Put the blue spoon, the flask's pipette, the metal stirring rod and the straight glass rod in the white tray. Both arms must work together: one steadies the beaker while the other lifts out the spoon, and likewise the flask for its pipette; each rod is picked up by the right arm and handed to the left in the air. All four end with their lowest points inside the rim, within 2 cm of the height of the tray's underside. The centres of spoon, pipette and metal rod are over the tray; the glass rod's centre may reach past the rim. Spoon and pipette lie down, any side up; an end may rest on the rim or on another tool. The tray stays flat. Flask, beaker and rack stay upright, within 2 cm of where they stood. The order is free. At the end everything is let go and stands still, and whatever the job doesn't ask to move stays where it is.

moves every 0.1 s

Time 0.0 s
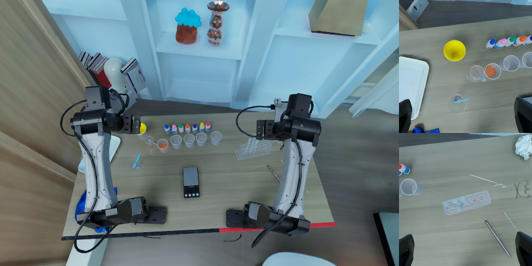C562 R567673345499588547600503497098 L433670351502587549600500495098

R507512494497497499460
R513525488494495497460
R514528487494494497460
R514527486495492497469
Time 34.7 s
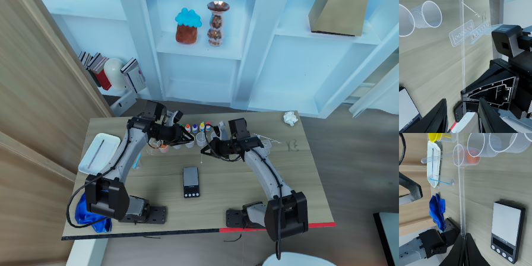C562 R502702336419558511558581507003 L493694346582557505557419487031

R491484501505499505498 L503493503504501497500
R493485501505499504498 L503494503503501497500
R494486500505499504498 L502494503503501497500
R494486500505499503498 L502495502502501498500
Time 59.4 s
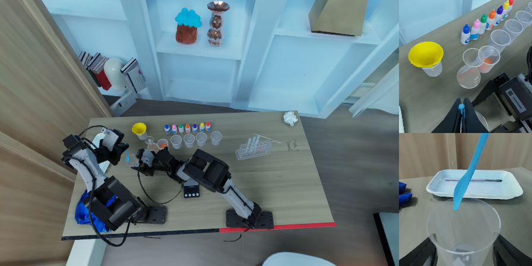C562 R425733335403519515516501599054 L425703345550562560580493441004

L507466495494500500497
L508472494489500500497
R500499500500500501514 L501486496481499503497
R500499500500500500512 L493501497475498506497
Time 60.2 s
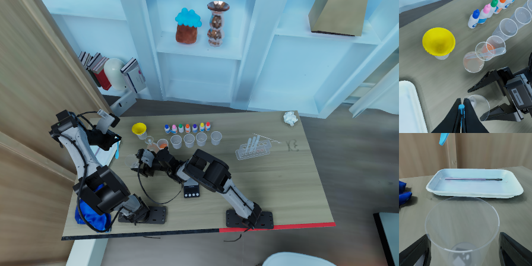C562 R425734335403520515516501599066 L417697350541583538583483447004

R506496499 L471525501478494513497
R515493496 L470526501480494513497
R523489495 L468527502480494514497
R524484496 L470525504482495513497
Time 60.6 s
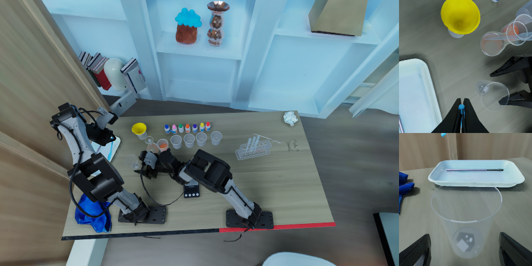C562 R429736333404524515516503599066 L409705352531592524588483455004

R525475499503499504482 L469530504481495514497
R527471499503498503482 L468531504481494515497
R526474497503497502491 L470528504483495515497
R526473499503496499500 L469531505483495515497
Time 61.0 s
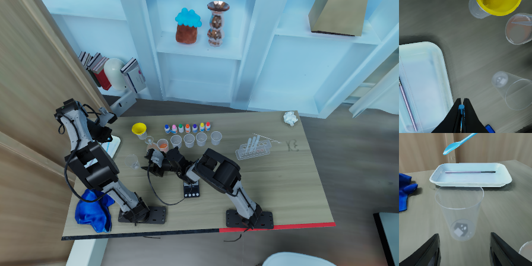C562 R437730334404523516517502599048 L401714355521597509591484462004

R527477500502494494500 L469534504482495516497
R526484499501494492500 L472530504484495515497
R528488502500493490500 L474534502483495516497
R529494502498492487500 L475536501482495517497
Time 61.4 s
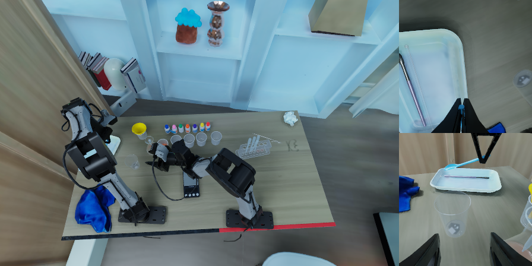C562 R444722337405527514514500599048 L395724356511599494594488468004

R527499501497492487500 L477531502484496516497
R525495508497491488500 L480531501485497516497
R522490513498488488500 L481529500485497516497
R521489521498485489500 L485521499489498513497
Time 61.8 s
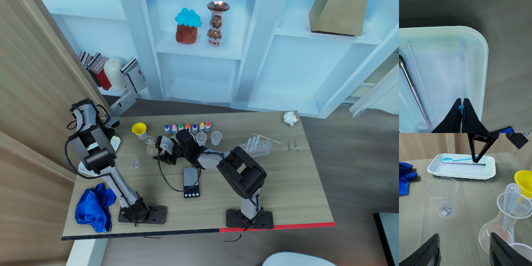C562 R451721341408537509510501599048 L391733357502598482596493472004

R519489522498483490500 L487514499492499511497
R515495519498480491500 L491506497495499508497
R511506515496477491500 L492501498496500507497
R508519512494475492500 L494501498497500506497
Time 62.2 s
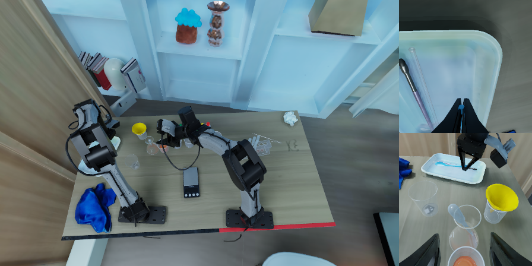C562 R454712356409542501498495600048 L390736357499598478596496474004

R508522509493475493500 L495501498497501505497
R506520504493475496500 L496502497497501505497
R503516500493475499500 L497502498497501504497
R500516494492476500500 L498502498497501503497
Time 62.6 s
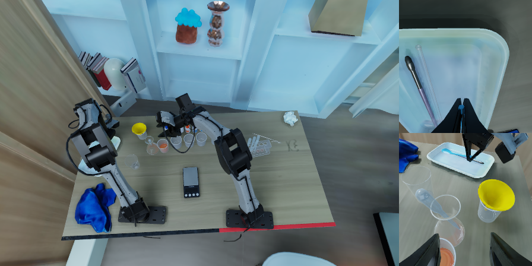C562 R453716366414547481475494597048 L389736358494597477596499473004

R499517490492477501500 L499503498
R503515484491483500500 L500502498
R504514480490486499500
R503512479490488499500
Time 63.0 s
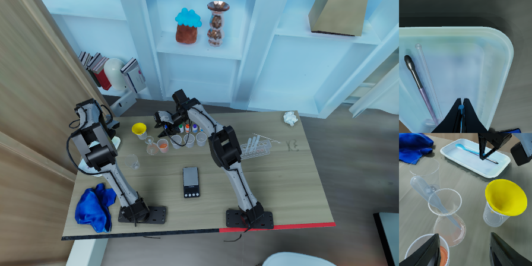C562 R452719367418547468462495592048 L388737357493597475596500473004

R499509483492489499500
R499511483492491499500
R501511481491492498500
R499511479491493497500
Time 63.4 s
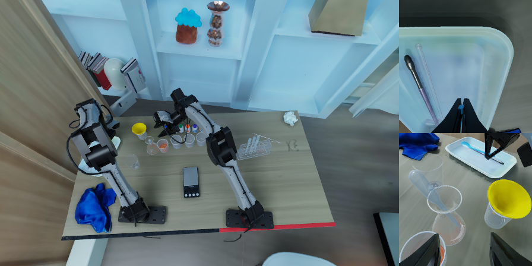C562 R451721367420548463455494589048 L388737357493597475596500473004

R497510479491493497500
R497510480492494497500
R500509482492495497500
R503509485492497498500
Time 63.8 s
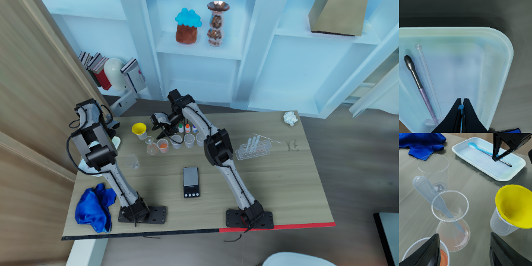C562 R449721365423549459451495587048 L388737357493597475596500473004

R503508488492498498500
R503508489492498498500
R502507490493498498500
R501506491493499499500
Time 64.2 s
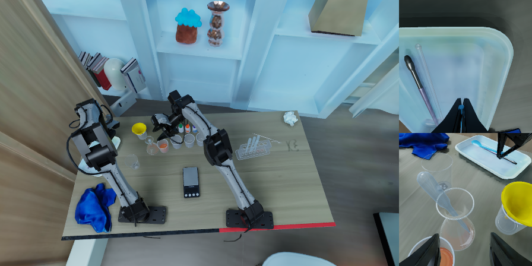C562 R450723363424549457450499586048 L388737357493597475596500473004

R501503493495499500500
R500500495497499501500
R499497497
R499498499
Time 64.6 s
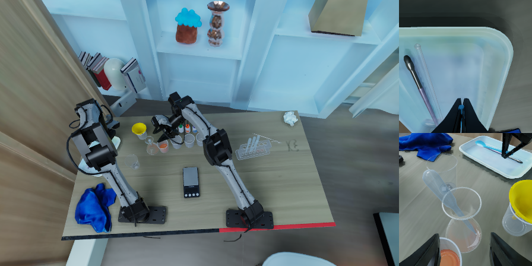C562 R450723362425547454449502586048 L388737357493597475596500473004

hold
hold
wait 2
R494503497 L500506500
R489506493 L500513500
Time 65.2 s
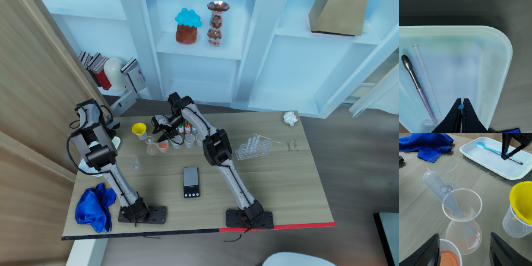C562 R450725361425547453448502586048 L389737356493596474596499473004

R483510488 L500516500
R478504487 L499517503
R479491493505502503500 L497513505
R484492500507502502500 L497510506
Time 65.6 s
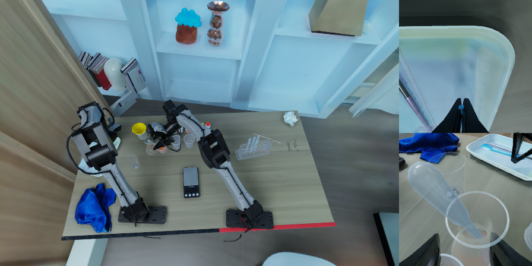C562 R445730355426544450447507584048 L389740355494596473596499473004

R491492505506503501500 L496506506503500501514
R495491508506503500500 L497505505502500501513
R498491507505503500500 L497501505502500501510
R499491507505502499500 L497497505
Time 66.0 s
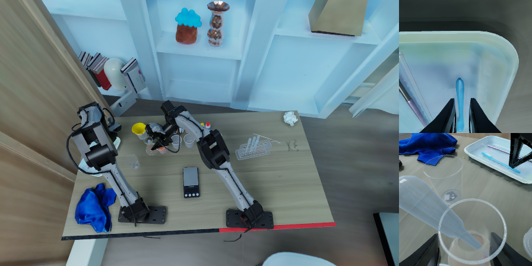C562 R443730354425544451447506585048 L389741356493596474596499473016

R500491506505502499500 L498488504504501500510
R500491506505502499500 L498479504506501499510
R500492506505502499500 L501472504512504497506
R500492504504501500500 L504466505519506496500
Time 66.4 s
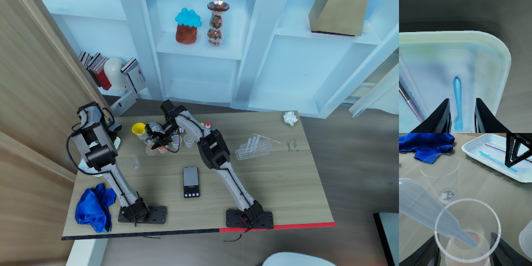C562 R443730355425546453448504586048 L390739356495597477596498471025

R500493502 L508463504525508495500
R500496501 L510466505529509494500
R500498500500500500471 L515471507530511494500
R501499500500500500471 L519474510531512493500
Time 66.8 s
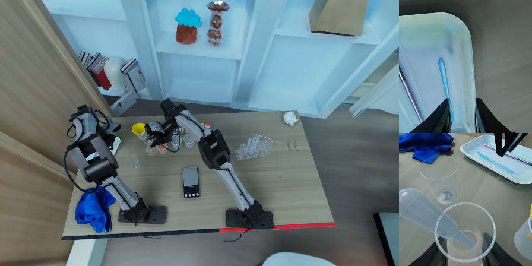C562 R443728356425547454449502586030 L395731352502600498593497464025

R500499500500500500485 L524474511532512494500
R500499500500500500495 L526472512534512494500
R500499500500500500495 L530472512535511494500
R500499500500500500495 L531471513535511495500
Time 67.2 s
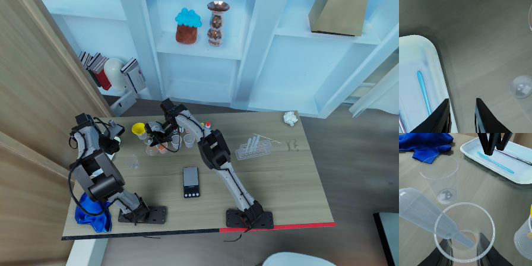C562 R443728356425547454449502586025 L405727350512597522590499456025

R500499500500500500505 L534472513535511495500
L535472513535512495500
L536472513535512494500
L536472513535512494500
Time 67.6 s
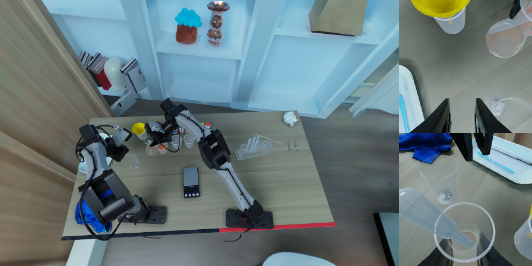C562 R443728356425547454449502586025 L418723348522587544586504448025

L536472512535512494500
L537472511536512494500
L524474513528509497500
L523474513528510497500
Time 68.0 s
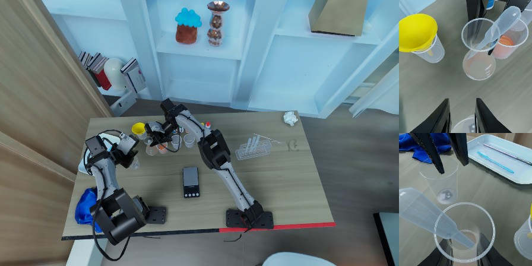C562 R443728356425547454449502586025 L428721346532574559582509444025

L521475513527510497500
L522478509525509497500
L520477509524509498500
L517476511524509498500
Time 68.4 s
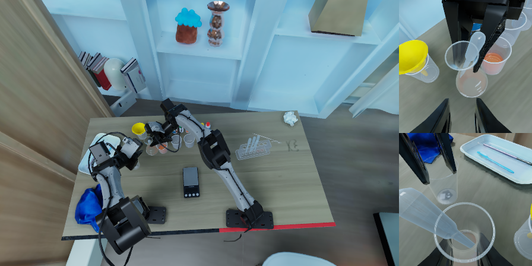C562 R443728356425547454449502586025 L435719347539561569579516441025

L515478510522509498500
L513479509520508498500
L510478508518507500500
L510479508519507500500
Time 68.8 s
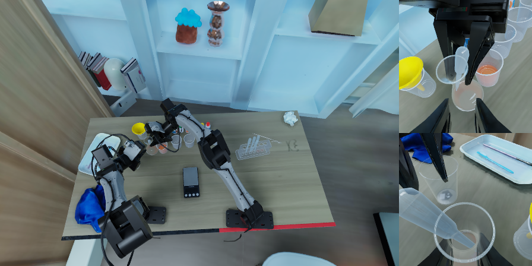C562 R443728356425547454449502586025 L438718347545551573577520439025

L510480507521508500500
L511481507522508500500
L509480507520508500500
L504478507517506501500
